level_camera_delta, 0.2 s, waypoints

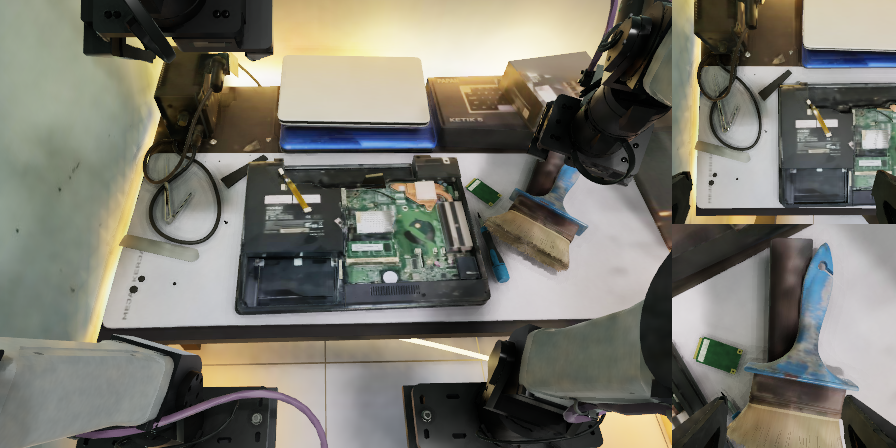R 301 429 372, 17 92 35, 90 0 -43, 59. L -117 253 347, -1 89 46, 100 0 3, 90. Camera 563, 1 84 54, 100 -1 0

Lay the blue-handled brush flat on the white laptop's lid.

R515515507503511499499
